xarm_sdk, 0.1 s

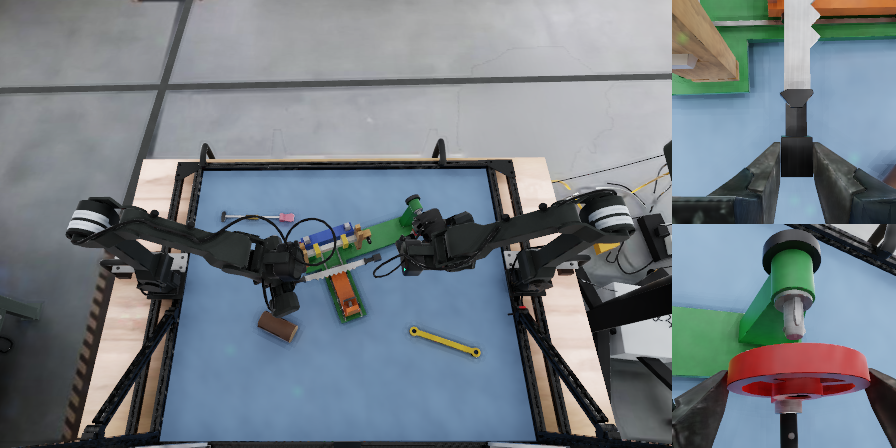R 114 -212 107, 70 7 -71, 33 -92 23, 72. L -16 132 82, 7 -35 -94, -95 -30 4, 16. Camera -301 10 1031, 42 1 -91, 0 -100 -1
right.set_servo_cartesian([113.8, -212.0, 106.6, 162.0, -42.0, 32.0])
right.set_gripper_position(764)
left.set_servo_cartesian([-15.8, 132.3, 81.7, 177.8, -20.5, -71.9])
left.set_gripper_position(168)

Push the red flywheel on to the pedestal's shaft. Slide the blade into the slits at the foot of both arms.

right.set_servo_cartesian([113.6, -211.9, 106.7, 162.0, -42.0, 32.0])
right.set_gripper_position(323)
left.set_servo_cartesian([-13.9, 130.6, 78.0, 178.7, -21.4, -71.8])
left.set_gripper_position(0)
